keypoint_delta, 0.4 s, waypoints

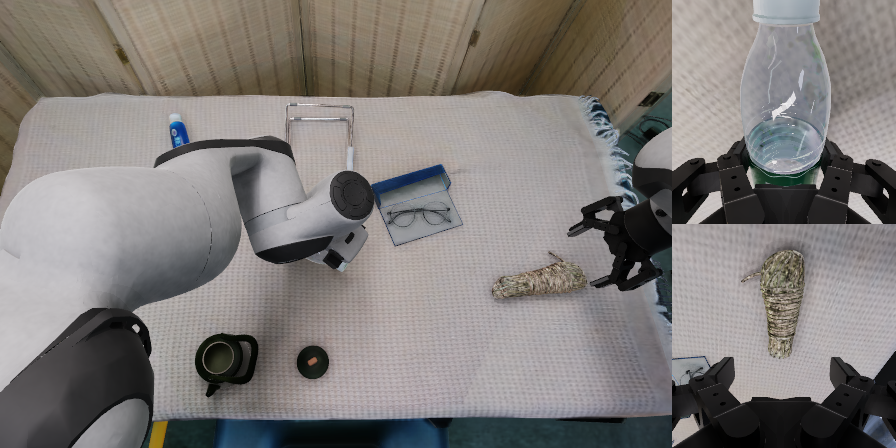R 425 701 247, -33 94 -7, 20 0 -98, 85. L -85 810 337, -32 92 21, -55 0 -83, 56. Camera 858, 0 91 41, 100 0 0

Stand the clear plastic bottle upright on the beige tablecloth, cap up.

R500500500499500504501500496 L468443497521499533477499466
